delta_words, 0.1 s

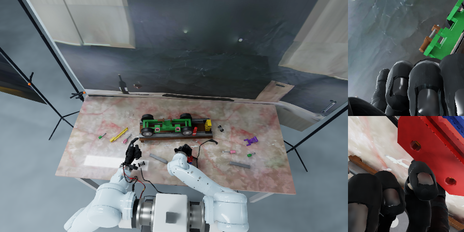R 58 1226 473, 0 100 -1, -40 -1 -92, 46, tips -41 -111 201, -13 -168 194, -7 -127 125, 12 -123 117, 18 -112 91. L -226 1084 494, 40 -78 48, 12 56 82, 63, tips -33 109 216, -8 178 210, 4 121 123, 13 120 110, 29 119 94. Camera 1274, 0 84 54, 100 0 0

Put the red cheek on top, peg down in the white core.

R down 4 close 46t500500500i500500500 L open 1t500500500i500500500l500500500
